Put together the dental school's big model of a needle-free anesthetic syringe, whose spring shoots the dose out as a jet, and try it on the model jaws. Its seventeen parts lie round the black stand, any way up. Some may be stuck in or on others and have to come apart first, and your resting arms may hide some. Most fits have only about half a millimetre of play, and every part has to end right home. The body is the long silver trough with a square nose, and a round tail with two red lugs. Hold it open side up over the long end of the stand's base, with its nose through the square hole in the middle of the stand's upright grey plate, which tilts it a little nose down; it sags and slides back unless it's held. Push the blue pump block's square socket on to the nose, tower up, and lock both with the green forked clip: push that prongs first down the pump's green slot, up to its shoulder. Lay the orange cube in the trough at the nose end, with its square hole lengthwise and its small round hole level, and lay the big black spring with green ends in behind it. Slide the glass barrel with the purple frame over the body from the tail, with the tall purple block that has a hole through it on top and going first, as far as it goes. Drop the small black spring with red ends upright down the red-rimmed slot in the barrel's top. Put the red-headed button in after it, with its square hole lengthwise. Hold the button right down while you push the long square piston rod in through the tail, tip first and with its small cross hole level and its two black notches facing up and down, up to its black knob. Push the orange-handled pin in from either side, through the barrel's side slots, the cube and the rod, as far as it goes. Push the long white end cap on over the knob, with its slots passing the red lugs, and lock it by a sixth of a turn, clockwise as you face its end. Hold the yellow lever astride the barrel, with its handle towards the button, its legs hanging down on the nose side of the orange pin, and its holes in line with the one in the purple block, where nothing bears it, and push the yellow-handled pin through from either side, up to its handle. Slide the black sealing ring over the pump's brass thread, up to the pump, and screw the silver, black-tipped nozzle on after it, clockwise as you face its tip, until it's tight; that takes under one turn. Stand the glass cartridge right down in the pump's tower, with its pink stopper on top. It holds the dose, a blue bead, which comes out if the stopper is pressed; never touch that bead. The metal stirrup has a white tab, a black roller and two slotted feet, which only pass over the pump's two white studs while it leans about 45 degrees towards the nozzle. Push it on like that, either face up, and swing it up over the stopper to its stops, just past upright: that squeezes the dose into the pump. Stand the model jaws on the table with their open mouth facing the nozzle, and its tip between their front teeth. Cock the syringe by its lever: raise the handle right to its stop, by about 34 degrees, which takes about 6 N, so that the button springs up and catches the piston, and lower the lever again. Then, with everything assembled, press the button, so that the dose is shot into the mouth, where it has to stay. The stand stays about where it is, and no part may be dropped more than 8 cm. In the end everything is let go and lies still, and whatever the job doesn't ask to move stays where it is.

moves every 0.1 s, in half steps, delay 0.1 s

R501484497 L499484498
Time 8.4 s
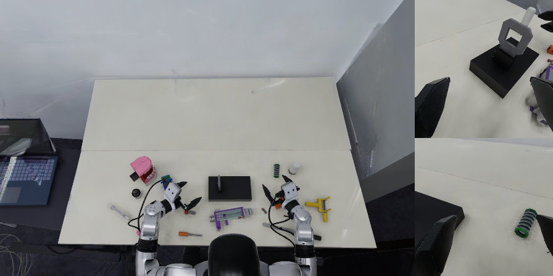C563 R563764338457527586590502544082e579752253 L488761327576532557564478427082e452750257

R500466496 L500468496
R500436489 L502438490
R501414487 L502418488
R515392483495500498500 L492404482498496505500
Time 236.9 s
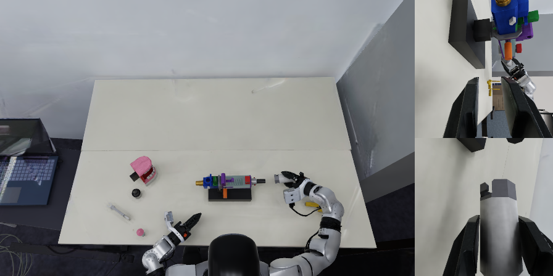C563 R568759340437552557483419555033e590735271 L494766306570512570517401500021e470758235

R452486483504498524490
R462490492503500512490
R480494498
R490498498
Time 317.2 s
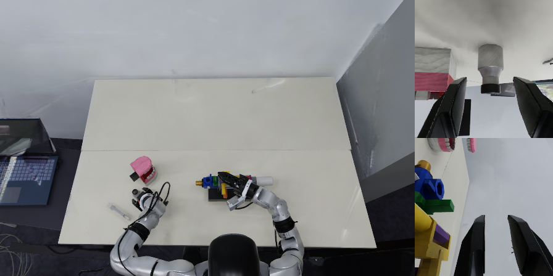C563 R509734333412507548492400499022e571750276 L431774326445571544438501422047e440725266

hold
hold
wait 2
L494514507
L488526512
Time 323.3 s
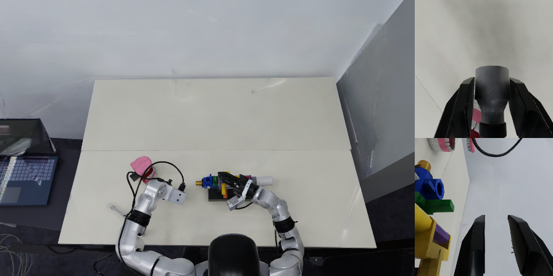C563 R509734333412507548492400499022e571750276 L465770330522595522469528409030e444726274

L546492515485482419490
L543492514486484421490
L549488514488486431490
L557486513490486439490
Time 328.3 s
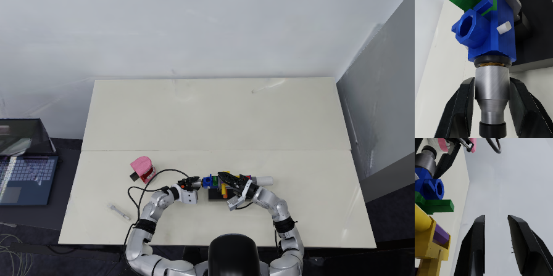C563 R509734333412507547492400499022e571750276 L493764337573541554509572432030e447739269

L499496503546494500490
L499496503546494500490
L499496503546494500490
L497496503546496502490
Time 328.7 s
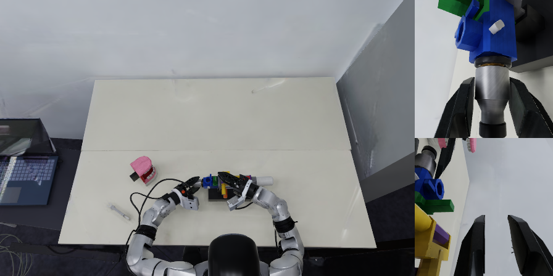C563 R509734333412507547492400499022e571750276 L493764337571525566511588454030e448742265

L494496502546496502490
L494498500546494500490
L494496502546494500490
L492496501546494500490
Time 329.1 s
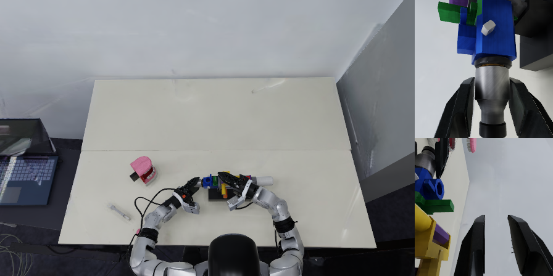C563 R509734333412507547492400499022e571750276 L493763338570506571511597481030e450746264

L492496501546494502490
L494496500546492502490
L498496501546494502490
L500496500546494502490
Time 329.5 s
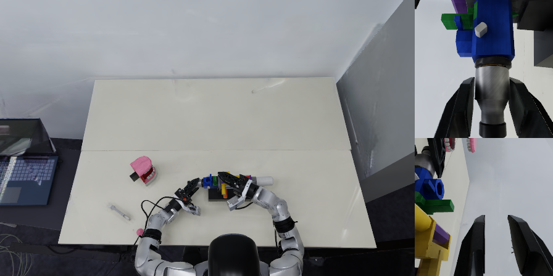C563 R509734333412507547492400499022e571750276 L493762338568486572512599508030e453748265

L502498499529496503490
L497502499514496503490
hold
L500500500
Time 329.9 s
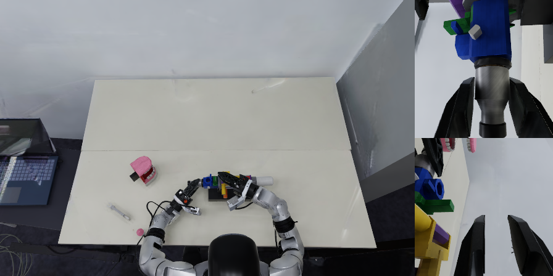C563 R509734333412507547492400499022e571750276 L493761338567478571510597521030e455750267

hold
hold
hold
hold
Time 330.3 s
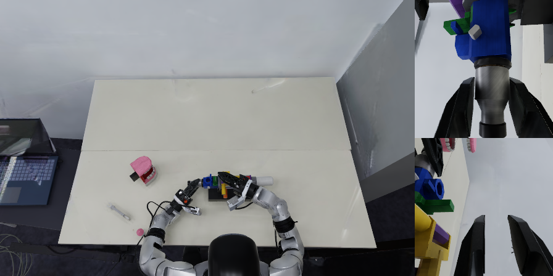C563 R509734333412507547492400499021e571750276 L493761338567477571510597521030e455750267

hold
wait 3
L500500500498502501514
L500500500500502500511
L500500500500502500508
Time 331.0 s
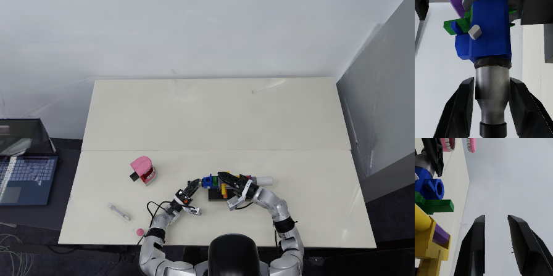C563 R509734333412507547492400499021e571750276 L493760338567476571511597523039e455750267

L499506498
L501506497
L499504498
L501506497486502502500
L499508498475502502500
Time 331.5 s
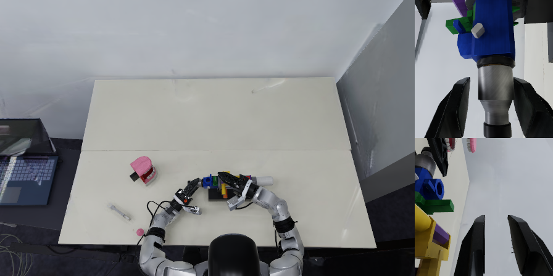C563 R509734333412507547492400499021e571750276 L493762338567479571509598520040e455749266

L501502497464504498500
L502500499462504497500
L502500499459504496500
L500498500457504496500
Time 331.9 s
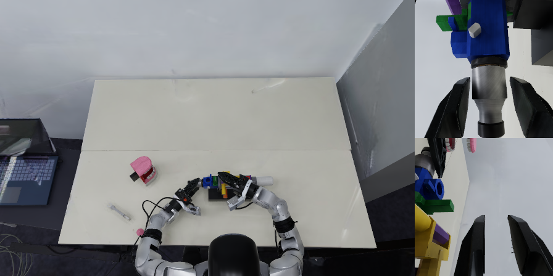C563 R509734333412507547492400499021e571750276 L493763338569496573509600497040e452747265

L500498500457504496500
L501498497457504496500
L501498497457504496500
L500496500459504496500
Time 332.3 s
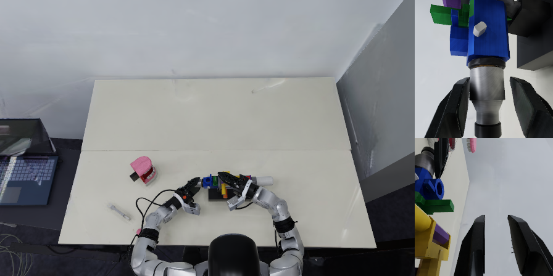C563 R509734333412507547492400499021e571750276 L494764337571515569509595470040e449745265

L498496501457502496500
L498498501457502496500
L499498498457502496500
L500500500458502498500
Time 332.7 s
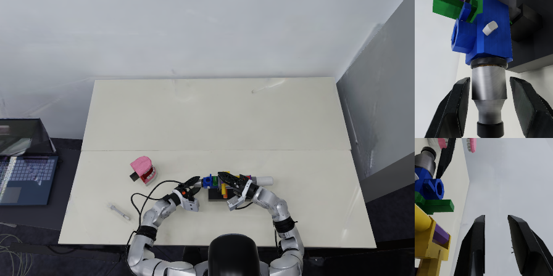C563 R509734333412507547492400499021e571750276 L494765337573531561509584447040e448742266

L499500498458502498500
L497500499455502497500
L497500497455504497500
L497500497456502499500
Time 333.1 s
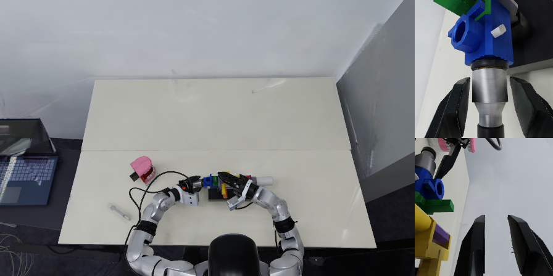C563 R509734333412507547492400499021e571750276 L494765336575545549507567426040e447739270

L493502499456502499500
L493502499456500499500
L493502499455500497500
L498502496455502497500
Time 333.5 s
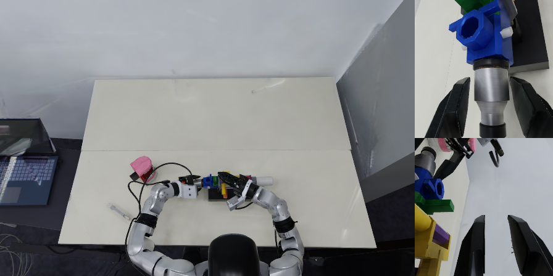C563 R509734333412507547492400499021e571750276 L494765335575557534505546411040e449736275

L498502496455502497500
L497500497456502499500
L494502496454502500500
L497500497454502500500
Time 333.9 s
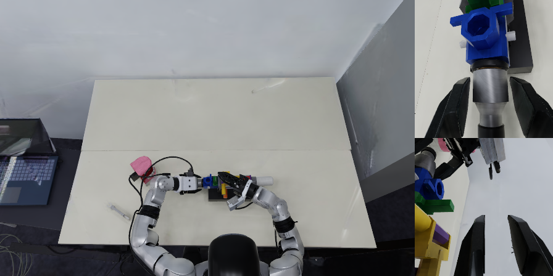C563 R509734333412507547492400499021e571750276 L494765334576563515502521402040e452734281

L496500495456500499500
L494500496458500498500
L494500496464500498500
L497500499471500499500
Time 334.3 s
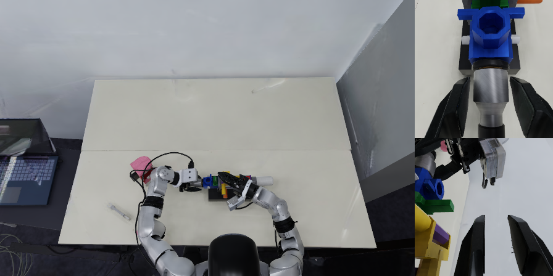C563 R509734333412507547492400499021e571750276 L494766334577564498501497400040e457732287

L496498500485498500500
L498498501493498499500
L498496501
L499496503
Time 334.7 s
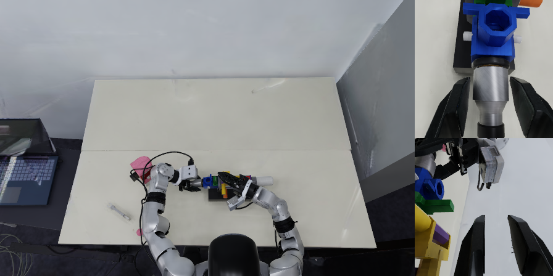C563 R509734333412507547492400499021e571750276 L494766333577564494501489401040e459730290

L501494502
L501494502
L503494503
L501494502
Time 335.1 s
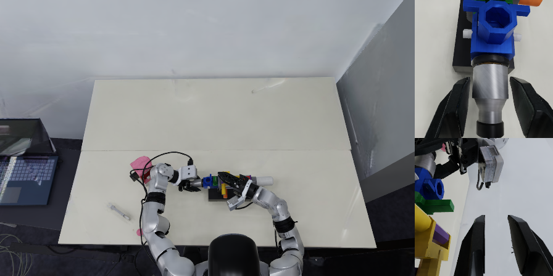C563 R509734333412507547492400499021e571750276 L494766333577564494501489401040e459730290

L501496502
hold
hold
hold
L500500500501500502460
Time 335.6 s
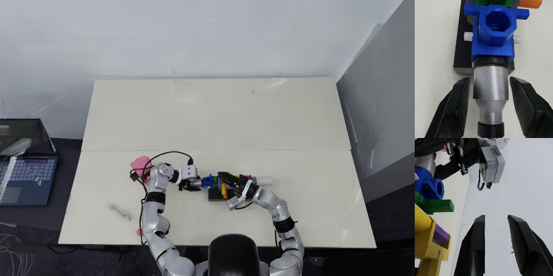C563 R509734333412507547492400499021e571750276 L494765333577564494501489401040e459730290

L500500500501500502460
L500500500500502500470
L500500500500502500470
L499502498500502500470
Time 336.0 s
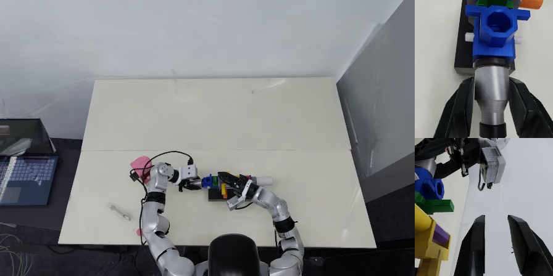C563 R509734333412507547492400499021e571750276 L494765334577564494501490401031e459730290

L500500500
hold
hold
hold
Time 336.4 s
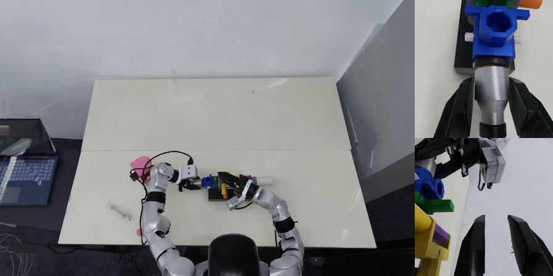C563 R509734333412507547492400499021e571750276 L494765334577564494501490401031e459730289

L501500502515498500490
L503500503532496499490
L505498507544496501490
L511496506546496500490
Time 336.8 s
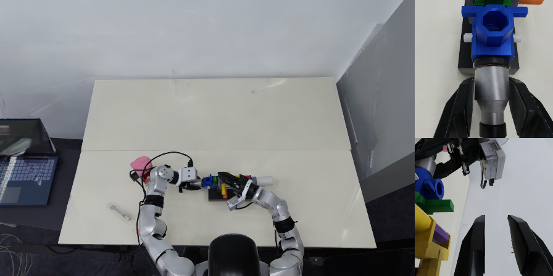C563 R509734333412507547492400499021e571750276 L494766334577564505503505400031e455732286

L511496506546496500490
L511494506548496499490
L510496504547498498490
L510496504549498497490
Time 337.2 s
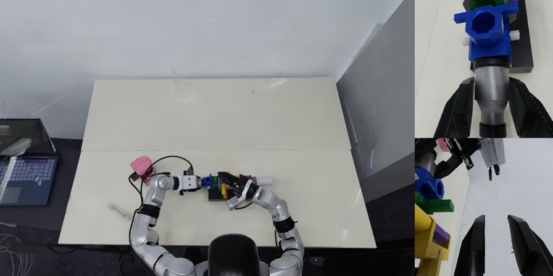C563 R509734333412507547492400499021e571750276 L494765335575562524505531405031e450735279

L508496503549498497490
L508494503549498499490
L505494502548498499490
L505494502547498498490
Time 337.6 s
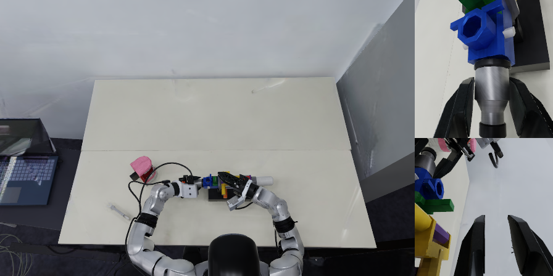C563 R509734333412507547492400499021e571750276 L494765336574552542507557418031e448737273

L505494502542498497490
L503496501539498499490
L503496501532496499490
L502496499527496497490
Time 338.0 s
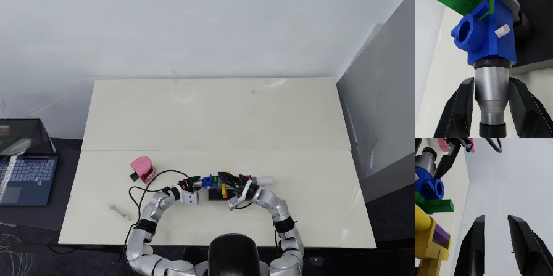C563 R509734333412507547492400499021e571750276 L494764337573541554508574433031e447739269

L500496500525498498490
L500498500525498498490
L500498500523498499490
L498498501523496499490
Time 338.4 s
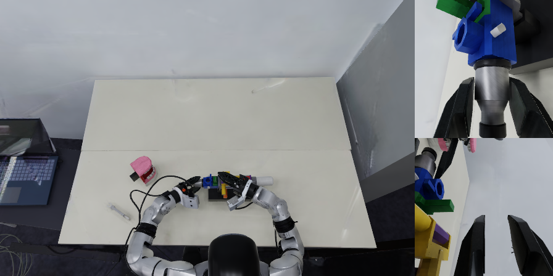C563 R509734333412507547492400499021e571750276 L494764337573532561509583445031e447741267

L498498501523496499490
L497498499525496498490
L500500500500500500490
L500500500500500500490
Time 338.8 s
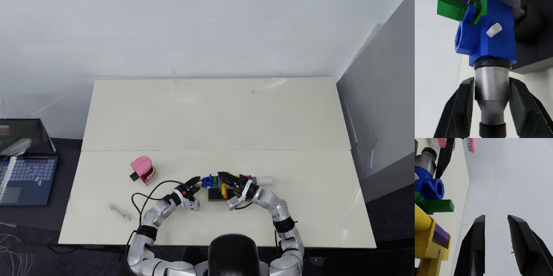C563 R509734333412507547492400499021e571750276 L494764337572525565509589455031e448742266

hold
hold
hold
hold
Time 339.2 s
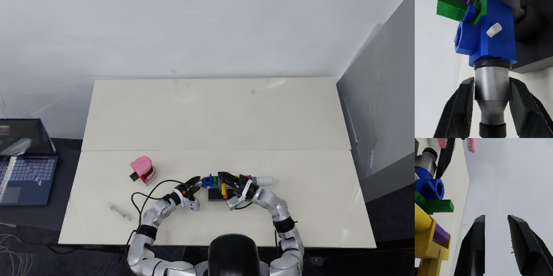C563 R509734333412507547492400499021e571750276 L494764337572527564508588454031e448742266

L500500500501498497514
L500500500501498497511
L500500500501498497508
L497502499
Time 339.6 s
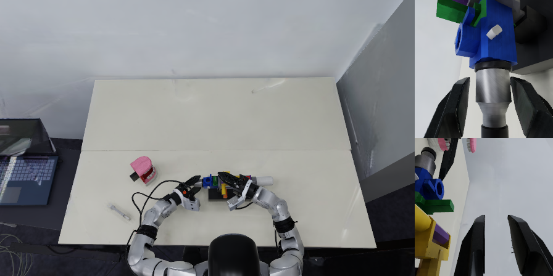C563 R509734333412507547492400499021e571750276 L494763337572526564509589454040e448743266

L497502499
hold
hold
hold
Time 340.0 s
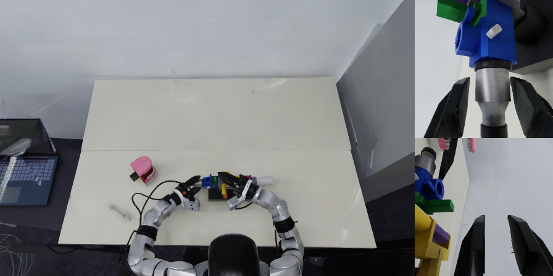C563 R509734333412507547492400499021e571750276 L494764337572526565509589454040e447742264

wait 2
L494494485
L489488470
L487476453498498496500
L485468450498496494500
L477456440483488485500
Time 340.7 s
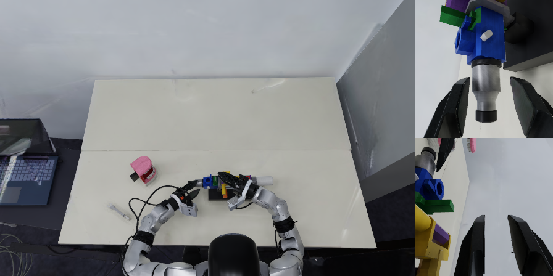C563 R509734333412507547492400499021e571750276 L491762330571527565510587452040e444738258

L467446438471480478500
L444448439457468464500
L426450444453460455500
L398470450458456446500
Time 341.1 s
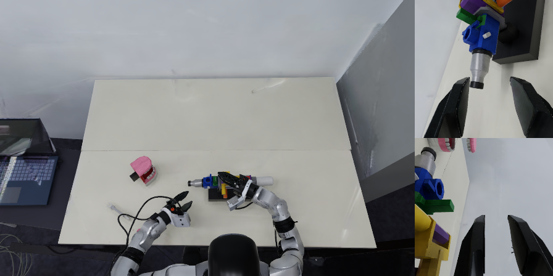C563 R509734333412507547492400499021e571750276 L481758316563535569533568435040e439728244

L380478457468454444500
L366486450478460448500
L362498435481466454500
L372506417482470458500
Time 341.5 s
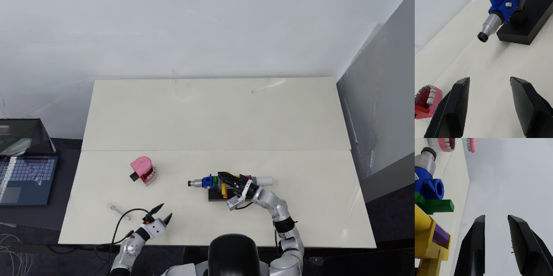C563 R509734333412507547492400499021e571750276 L459757305555531577567539437040e440721233

L378514406478472459500
L398526407479472461500
L412534411480470463500
L439552428482468468500
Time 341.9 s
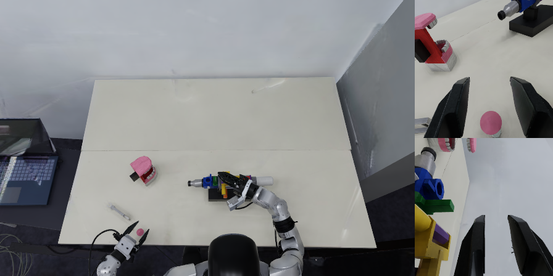C563 R509734333412507547492400499021e571750276 L442761290549526583584513447040e444724226

L460562445487470475500
L479562465490478482500
L489560474491482489500
L495540483491490495500
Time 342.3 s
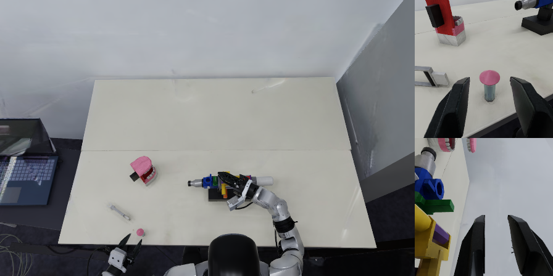C563 R509734333412507547492400499021e571750276 L437769286539522589591501460040e447731224

L497524484493496499500
L498514486494500500500
L499510487494500500500
L501510487494500500500
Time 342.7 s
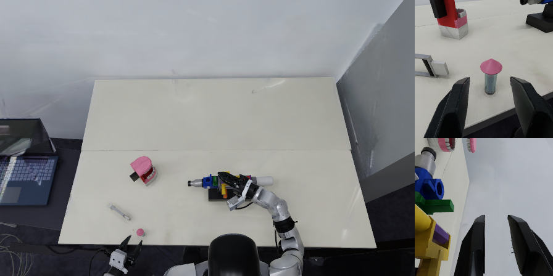C563 R509734333412507547492400499021e571750276 L437771285538523590592500461040e448733224

L501508487
L501506491
L500504496
L499502498
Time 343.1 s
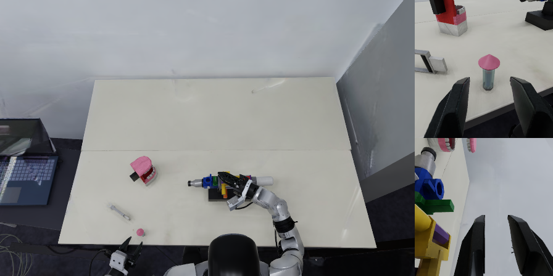C563 R509734333412507547492400499021e571750276 L437772284538524589592499461040e448732224

hold
hold
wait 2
L503506507500500500493
L506512515500500500493
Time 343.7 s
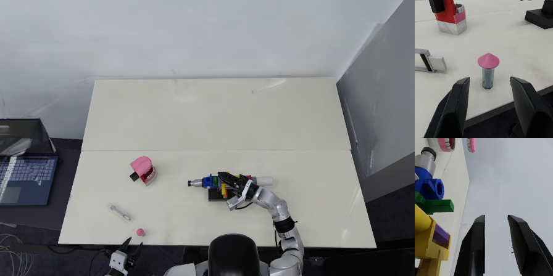C563 R509734333412507547492400499021e571750276 L437772284538525589592499461038e448733224

L509514520
L509516522
L509516520
L509514520
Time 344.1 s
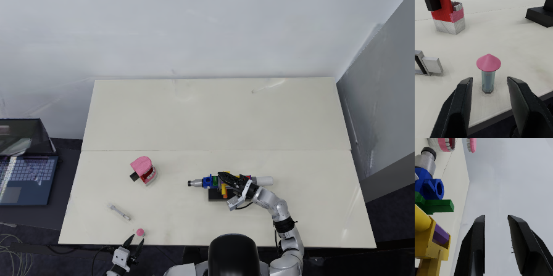C563 R509734333412507547492400499021e571750276 L439774287539525589592499460034e447734226

L507514517
L506510508
L506508508
L505508511
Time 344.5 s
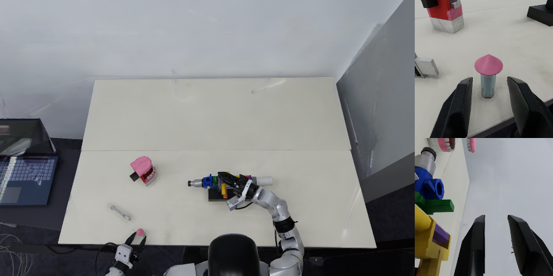C563 R509734333412507547492400499021e571750276 L440776289539526589592499460034e447736227

L507508517
L506510515
L504506509
L502504504
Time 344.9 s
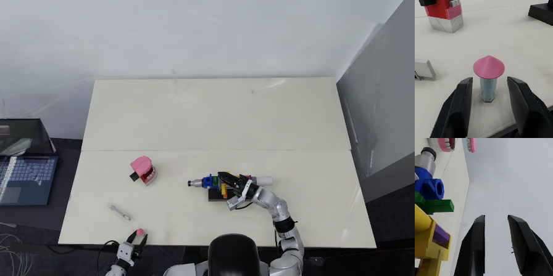C563 R509734333412507547492400499021e571750276 L441777291539526589592499460034e447737228

hold
hold
hold
hold
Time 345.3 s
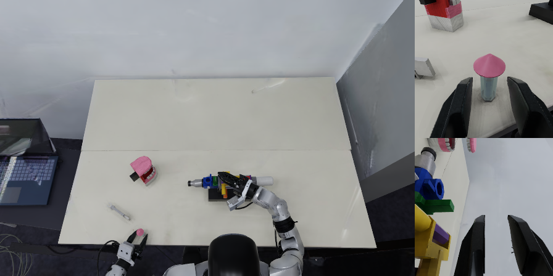C563 R509734333412507547492400499021e571750276 L441778291538526589592499461034e448737228

hold
hold
hold
L501500502500500500466
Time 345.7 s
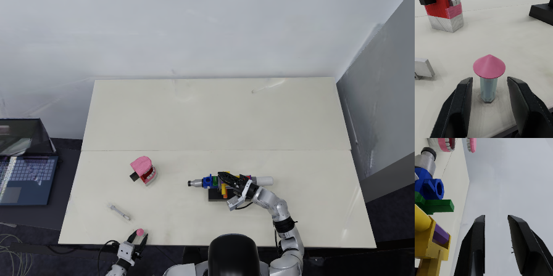C563 R509734333412507547492400499021e571750276 L441778291538525589592499461034e448737228

L501500502500500500466
L500500500500500500480
L500500500500500500485
L500500500500500500485
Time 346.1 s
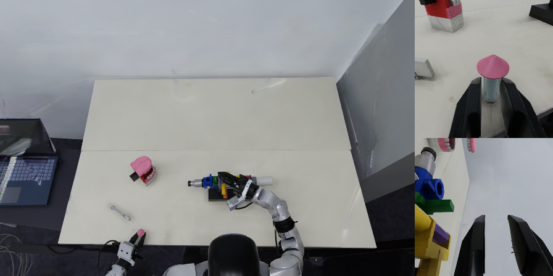C563 R509734333412507547492400499021e571750276 L441778292538525589592499461016e448736228

L500500500500500500485
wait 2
L500490500
L501480497
L501472497
L498466501504498498490
L499476503
